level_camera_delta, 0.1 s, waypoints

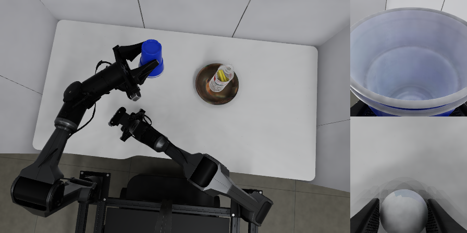R -194 993 133, -40 88 27, 55 0 83, 36. L -67 584 254, 86 -23 45, -41 21 89, 55. Camera 1017, 0 99 16, 100 0 0

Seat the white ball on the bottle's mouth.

R501488500500500500494 L501500500501500500499
